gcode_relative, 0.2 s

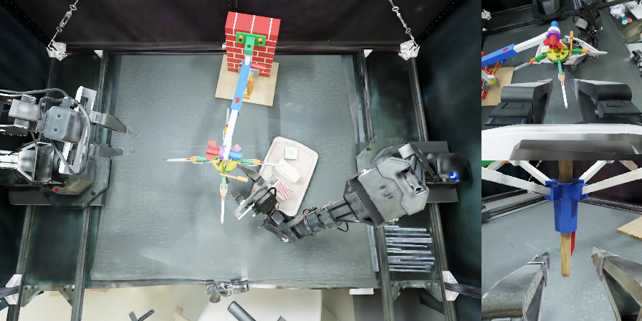R -13 3 98, 74 68 2, 68 -74 2, 37. L 1 196 337, -6 -81 -59, -98 17 -13, 21. Camera -165 -10 877, 23 -1 -97, -1 -100 1

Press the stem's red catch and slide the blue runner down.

T1 G91 G1 X3.3 Y2.4 Z-1.2 A-0.2 B-0.3 C-0.3 S37.9
T2 G91 G1 X0.0 Y0.0 Z0.0 A0.0 B0.0 C0.0 S21.2
